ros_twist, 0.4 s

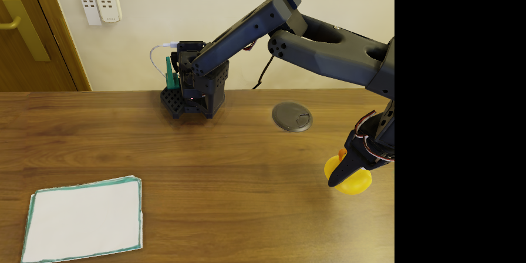R 148 214 51, 5 -1 -100, -40 92 -2, 42. Camera 331 -2 385, -60 2 -80, 2 100 2

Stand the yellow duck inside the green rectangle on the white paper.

twist: {linear: {x: 0.011, y: -0.030, z: 0.006}, angular: {x: -0.04, y: 0.03, z: -0.07}}
gripper: {position: 0.031}
